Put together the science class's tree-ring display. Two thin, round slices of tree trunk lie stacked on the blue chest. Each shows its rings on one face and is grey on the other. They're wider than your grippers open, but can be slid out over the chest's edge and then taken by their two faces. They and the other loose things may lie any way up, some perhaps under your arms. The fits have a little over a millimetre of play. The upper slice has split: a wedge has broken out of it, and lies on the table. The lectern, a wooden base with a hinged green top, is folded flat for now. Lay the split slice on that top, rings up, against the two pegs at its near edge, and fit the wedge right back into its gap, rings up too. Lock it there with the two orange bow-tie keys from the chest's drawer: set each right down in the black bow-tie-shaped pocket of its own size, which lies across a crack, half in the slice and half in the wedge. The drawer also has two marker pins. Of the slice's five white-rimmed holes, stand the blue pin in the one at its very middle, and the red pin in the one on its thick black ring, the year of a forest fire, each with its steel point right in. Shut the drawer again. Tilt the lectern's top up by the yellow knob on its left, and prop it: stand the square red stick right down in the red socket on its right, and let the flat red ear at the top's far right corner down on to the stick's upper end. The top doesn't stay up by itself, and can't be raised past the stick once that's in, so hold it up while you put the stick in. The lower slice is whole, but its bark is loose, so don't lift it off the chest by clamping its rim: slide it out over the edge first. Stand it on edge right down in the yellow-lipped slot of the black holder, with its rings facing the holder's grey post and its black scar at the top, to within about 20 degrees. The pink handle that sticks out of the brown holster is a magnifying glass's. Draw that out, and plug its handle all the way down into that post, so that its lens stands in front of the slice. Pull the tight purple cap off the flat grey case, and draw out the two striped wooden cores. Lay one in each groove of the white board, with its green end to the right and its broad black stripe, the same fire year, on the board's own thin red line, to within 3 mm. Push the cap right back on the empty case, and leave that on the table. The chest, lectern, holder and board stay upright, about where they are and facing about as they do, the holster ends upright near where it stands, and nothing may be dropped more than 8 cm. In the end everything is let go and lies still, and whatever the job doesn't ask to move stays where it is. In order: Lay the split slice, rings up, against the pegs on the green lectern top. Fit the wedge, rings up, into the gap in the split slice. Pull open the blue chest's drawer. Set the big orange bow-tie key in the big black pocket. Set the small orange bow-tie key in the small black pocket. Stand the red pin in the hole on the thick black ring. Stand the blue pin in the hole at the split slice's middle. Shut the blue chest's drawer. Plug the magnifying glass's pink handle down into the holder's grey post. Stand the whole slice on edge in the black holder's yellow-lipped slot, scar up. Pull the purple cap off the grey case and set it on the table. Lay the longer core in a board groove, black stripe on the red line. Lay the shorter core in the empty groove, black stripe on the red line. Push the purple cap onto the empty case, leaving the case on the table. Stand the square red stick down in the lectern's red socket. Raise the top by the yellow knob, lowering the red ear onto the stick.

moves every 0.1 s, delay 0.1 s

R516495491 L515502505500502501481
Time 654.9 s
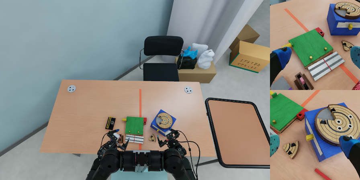C559 R551786328459548578585490551093e574743236 L480779322561533572578494437093e440743237

R533489483 L531505509499505502481
R543487479 L549505514499508502489
R543488479e519461492 L558506517500510503500
R526493487e518471498 L563506519500510503500
R511500495 L563508519499510503500
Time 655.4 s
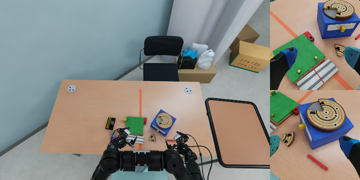C559 R565780320459547578585490551093e579732232 L500782328567538564570496429074e446754246

L563508519499511503500e531528543
R502499502 L562509519499510504500
R501499502e507494504 L562509518499510504500
R501499502e508493504 L563509517499511504500
L561510518499511505500
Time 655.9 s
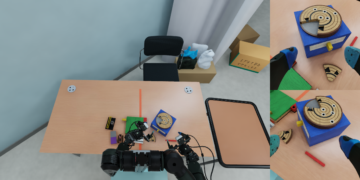C559 R567780319460548578585489551093e581729232 L532786337575543551557498418074e463766267

L561511517499510505500e531496553
L547516513499508504500e521492545
L531523510499505504500
L513518506499502502500
L503511500
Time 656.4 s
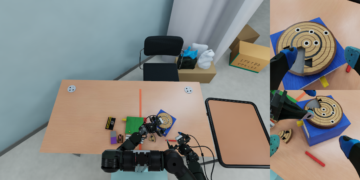C559 R567780319459548578585489551093e582728233 L555791345579547540546499411074e476765286

L500503499
L499502499
L499502499
L500502499
hold
hold
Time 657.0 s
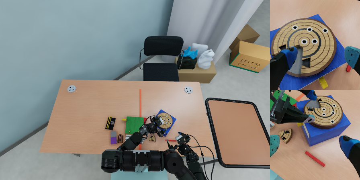C559 R567780319460548578585489551093e582728233 L556793344579547539545499411074e477764287

hold
L496506499500500502500
L492511498500501503500
L493508499
L499508500e493498510
L505508501e496496513
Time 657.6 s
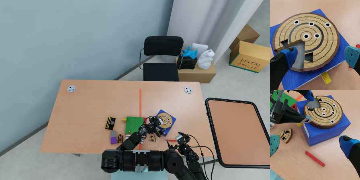C559 R567780319460548578585489551093e582728233 L554795344578549539545500410074e476764287

L503511503501500501500
L503508504
L504507502
L505505502e500496510
L503506503e499496511
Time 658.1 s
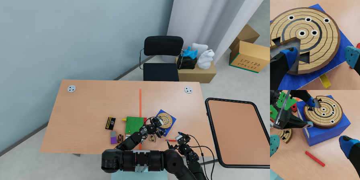C559 R567780319460548578585489551093e582728233 L556800344578549539544500410074e476763290

L501506502
L498505502
hold
L500500501500499500460
L500500501500499500460
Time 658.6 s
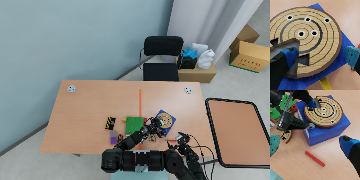C559 R567780319460548578585489551093e582728233 L557801345578549539544501410069e476762293

L500500500500500500460
L500501500500500500460
L500500500500500500460
hold
hold
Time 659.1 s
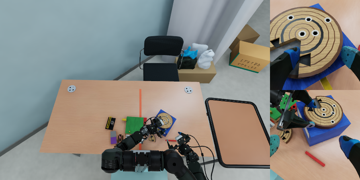C559 R567780319460548578585489551093e582728233 L557801345578549539544501410064e475762293

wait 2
L500487499
L499474499
L493475502512506499490
L487481504524513498490
R494501503502493494480 L479497502528516502490e468494511
R487503506505486488480 L477502502527516503490e471492512
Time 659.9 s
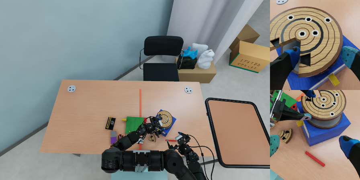C559 R566781319459549577584488552089e583728234 L552794345582542540534520408064e468762294

R479504509508479484488 L479500503527517503490
R474504510509476482500 L478500504527517504490
R474505511509475480500 L476501504525518506490
R474506511509475480500 L475502504524519508490
R474505511509475480500 L476501505523519510490
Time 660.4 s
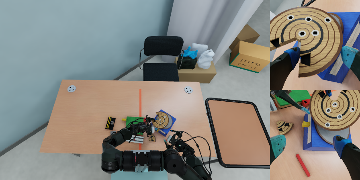C559 R556784323448555565550458576073e589730242 L541795346591531528502563423064e456757300

R474505510509475480500 L476500504522519511490e488489509
R473504510509474480500 L476499504521520513490e489490507
R473505511509474480500 L476499504518519514490
R473505511509474481500 L475498506517518517490
R472504511509475481500 L474500505517518519490
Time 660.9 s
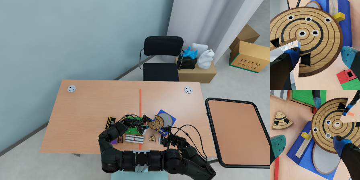C559 R544789327444567548494438578073e594733257 L529797347588546510462582457064e450751305

R472503512509475481500 L474500501515518521490e490487506
R471503512509475482500e495515537 L474500501514516523490e491490504
R473504513509475481500e494511540 L475497503513512523490
R475505512509475480500 L476497503513512525490
R480507516507481486500 L479498502511510523490
